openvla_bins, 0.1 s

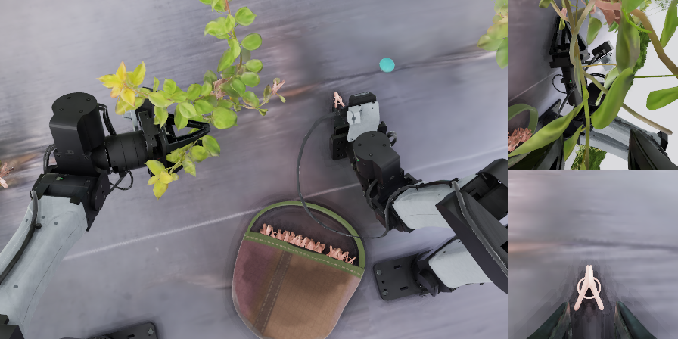R 176 -115 848, -21 -77 60, 97 -25 2, 30. L -86 -51 682, 93 -21 29, 14 -53 -84, 44. Camera 828, 0 -16 -99

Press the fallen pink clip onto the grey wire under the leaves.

128 127 129 129 128 127 79 128 128 128 128 128 128 113
